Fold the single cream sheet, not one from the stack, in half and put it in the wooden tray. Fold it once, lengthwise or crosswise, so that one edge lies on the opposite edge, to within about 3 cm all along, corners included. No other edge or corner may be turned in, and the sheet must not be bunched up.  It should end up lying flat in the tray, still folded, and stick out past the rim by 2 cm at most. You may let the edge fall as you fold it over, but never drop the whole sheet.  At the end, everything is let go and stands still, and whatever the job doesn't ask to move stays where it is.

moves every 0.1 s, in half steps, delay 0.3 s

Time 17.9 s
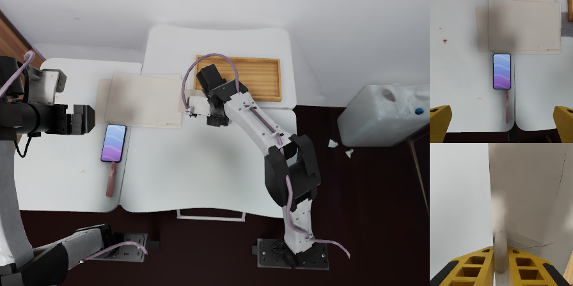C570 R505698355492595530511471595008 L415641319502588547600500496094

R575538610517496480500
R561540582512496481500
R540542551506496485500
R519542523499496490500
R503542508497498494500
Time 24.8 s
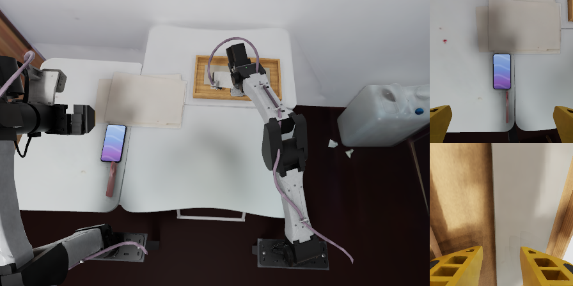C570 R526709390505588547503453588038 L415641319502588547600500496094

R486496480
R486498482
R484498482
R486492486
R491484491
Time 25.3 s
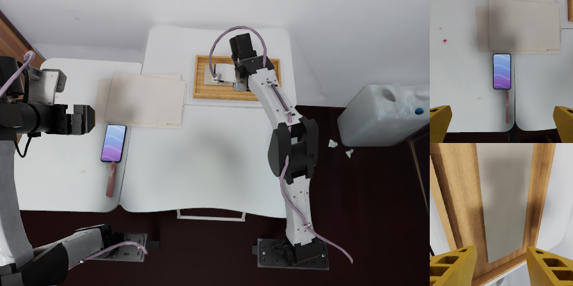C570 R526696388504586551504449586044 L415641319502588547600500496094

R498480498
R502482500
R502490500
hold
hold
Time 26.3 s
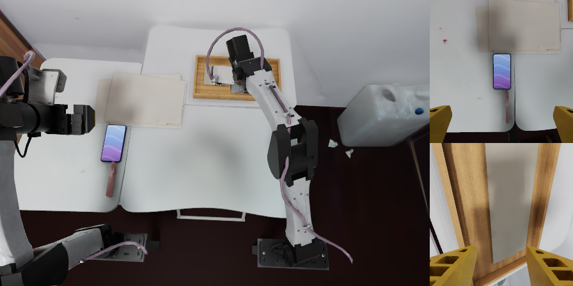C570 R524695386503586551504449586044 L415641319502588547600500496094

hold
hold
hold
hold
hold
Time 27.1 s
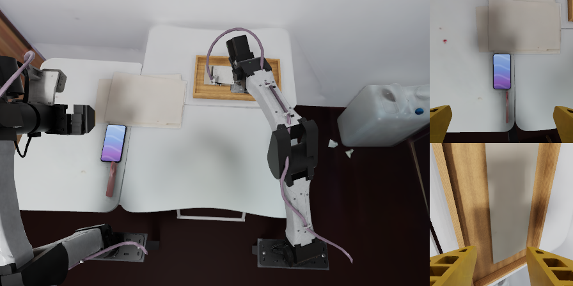C570 R524695386503586551504449586044 L415641319502588547600500496094

done
